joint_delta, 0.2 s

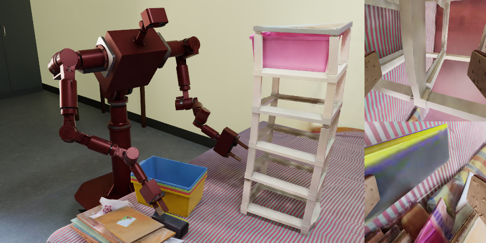R joints -27 75 28 -66 -17 39 -4, 494 -209 100, 71 11 -70, 70 -19 69, 74. L joints 29 98 -51 -68 -124 -59 14, 552 272 256, 88 28 -39, 37 12 92, 74. Camera 1510 -999 1000, -70 63 -34, 67 75 0

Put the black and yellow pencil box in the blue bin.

R494496496480505520499501 L500500500500500500500501
